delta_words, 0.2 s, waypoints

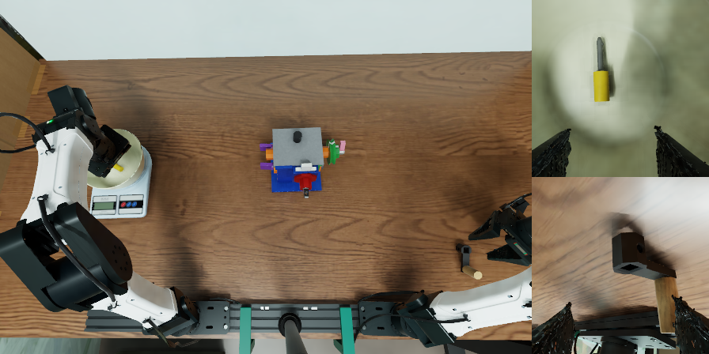R 468 727 89, -47 87 -17, 69 24 -68, 57. L -406 671 299, -25 94 21, 55 -4 83, 43. Camera 799, -4 94 34, 100 4 0

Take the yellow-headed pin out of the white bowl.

R right 0 tipaway 0 close 1 L left 12 down 10 near 3 tipnear 2 ccw 2 tipleft 1 open 1
